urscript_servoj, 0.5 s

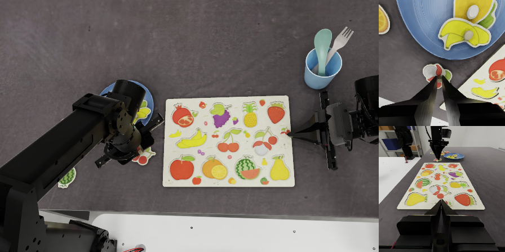R joints 8 107 42 -14 -65 -77, 264 -112 28, -3 91 -41, 100 3 -1, 0. L joints -17 87 47 -49 0 -54, 226 234 20, 1 -2 -100, 61 -79 2, 11. Camera -3 1 842, 33 14 -93, 4 -99 -13
servoj([0.1324, 1.8610, 0.7406, -0.2394, -1.1346, -1.3426]) # right
rq_move(255) # right
servoj([-0.2931, 1.5192, 0.8189, -0.8523, 0.0068, -0.9364]) # left
rq_move(223) # left

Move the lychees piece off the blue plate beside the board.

servoj([-0.2873, 1.5172, 0.8171, -0.8518, 0.0166, -0.9286]) # left
rq_move(180) # left
